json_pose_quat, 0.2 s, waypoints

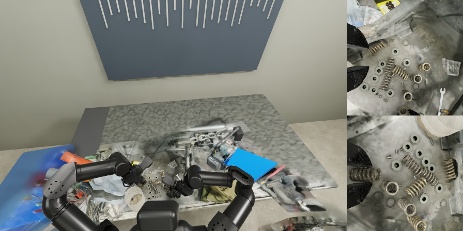R 320 -37 47, 23 39 -89, 88 -48 2, 26. L 366 139 175, 27 -8 -96, -72 -68 -15, 30. Camera -83 -59 1214, 70 -3 -71, -6 -100 -2
{"right": {"position": [0.320, -0.037, 0.047], "rotation": [0.111, -0.835, -0.499, -0.206], "gripper": 0.026}, "left": {"position": [0.366, 0.139, 0.175], "rotation": [0.019, -0.906, 0.400, -0.141], "gripper": 0.030}}

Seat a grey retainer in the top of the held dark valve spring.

{"right": {"position": [0.318, -0.031, 0.050], "rotation": [0.149, -0.818, -0.488, -0.266], "gripper": 0.016}, "left": {"position": [0.356, 0.125, 0.151], "rotation": [0.025, -0.893, 0.438, -0.098], "gripper": 0.029}}
